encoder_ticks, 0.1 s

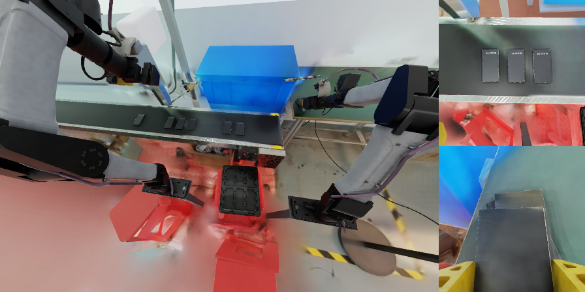R joints -10 125 80 1 -20 -17, 553 -353 36, 72 21 -66, 26 -96 -2, 48. L joints 13 76 99 -83 5 10, 275 362 313, 50 3 -86, 4 -100 -2, 94. Camera -81 11 546, 49 16 -86, 17 -98 -8
1931,3474,2956,2063,1825,1857,48,2201,2914,3171,1109,2104,2166,94

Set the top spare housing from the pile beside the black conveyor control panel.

1987,3328,2828,2104,1906,1931,38,2201,2914,3171,1109,2104,2166,94
